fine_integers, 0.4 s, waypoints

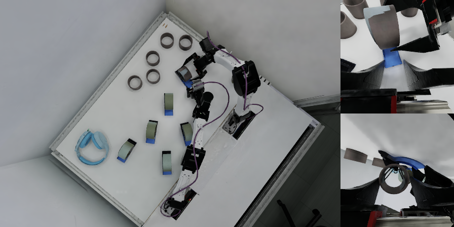R 406 -328 68, 34 57 -74, -94 24 -25, 91. L 343 -295 26, 83 -45 -34, -48 -88 1, 56. Camera 292 -6 1184, 4 -6 -100, -78 -62 1
40586,-32823,6792,-15767,18477,2982,9097,34329,-29487,2632,22812,-5690,16026,5643

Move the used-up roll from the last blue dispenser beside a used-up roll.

40924,-32956,6549,-15699,18500,2832,9146,34330,-29489,2636,22816,-5693,16024,2966
